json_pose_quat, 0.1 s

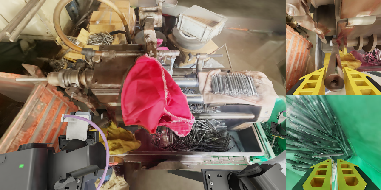R 223 -786 -272, -10 -32 -94, -47 -82 33, 5. L 149 191 82, 67 3 -74, -2 -100 -6, 26. Camera 48 1 539, 48 1 -88, 1 -100 -1
{"right": {"position": [0.223, -0.786, -0.272], "rotation": [0.171, 0.954, -0.246, -0.008], "gripper": 0.005}, "left": {"position": [0.149, 0.191, 0.082], "rotation": [0.026, -0.934, 0.022, -0.356], "gripper": 0.026}}

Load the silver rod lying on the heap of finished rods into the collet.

{"right": {"position": [0.236, -0.794, -0.194], "rotation": [0.151, 0.953, -0.263, -0.010], "gripper": 0.000}, "left": {"gripper": 0.000}}
